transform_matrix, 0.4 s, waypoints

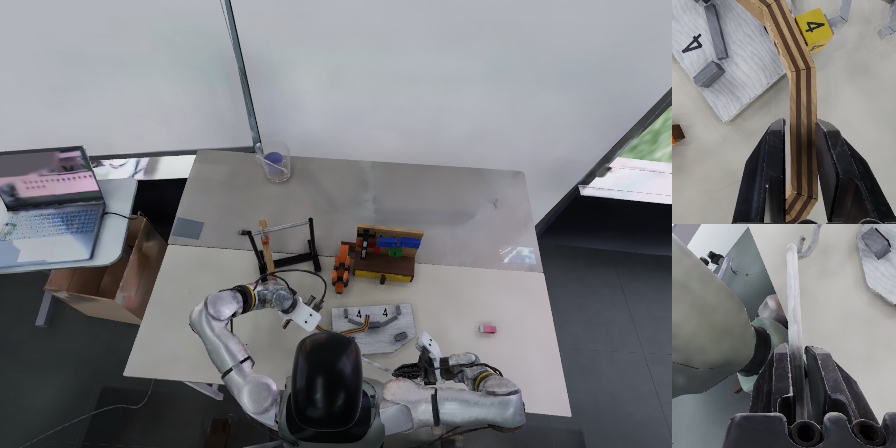R 99 -161 106, -4 89 -45, 70 -30 -64, 8. L 224 56 73, -14 -52 -84, -82 53 -19, 14. Camera -90 -17 1136, 51 2 -86, 4 -100 0
right matrix: 0.709 0.704 -0.037 0.099 0.344 -0.300 0.890 -0.161 0.615 -0.644 -0.454 0.106; gripper: 0.008
left matrix: -0.548 -0.824 -0.144 0.224 -0.667 0.535 -0.518 0.056 0.504 -0.188 -0.843 0.073; gripper: 0.014

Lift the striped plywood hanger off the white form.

right matrix: 0.709 0.704 -0.039 0.098 0.344 -0.298 0.891 -0.161 0.616 -0.645 -0.453 0.106; gripper: 0.000
left matrix: -0.700 -0.696 -0.161 0.207 -0.548 0.668 -0.503 0.121 0.457 -0.264 -0.849 0.071; gripper: 0.000
